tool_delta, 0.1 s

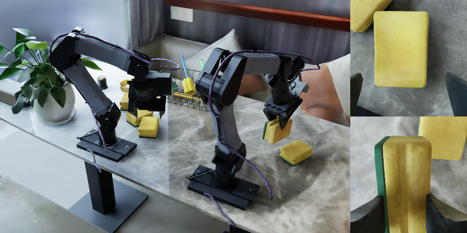R 345 627 978, 33 92 23, 63 -3 -78, 34. L -102 664 1110, 5 78 62, 100 -1 -7, 86. Camera 757, 0 52 85, 100 0 0

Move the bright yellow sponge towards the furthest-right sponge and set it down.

R531529506500506507488 L497492508503502501501
